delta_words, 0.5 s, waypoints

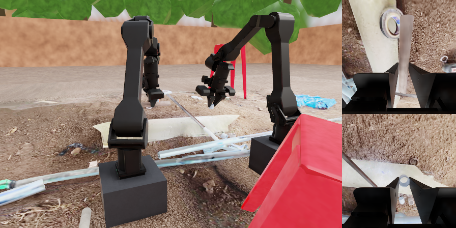R 189 225 1003, -20 95 26, 90 7 44, 18. L -83 207 943, -1 98 21, -31 -21 93, 18. Camera 372, 0 26 97, 100 0 0

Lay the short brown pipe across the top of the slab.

R right 65 down 36 near 109 tipaway 2 cw 4 tipleft 1 close 18 L right 57 down 9 near 27 ccw 1 close 18
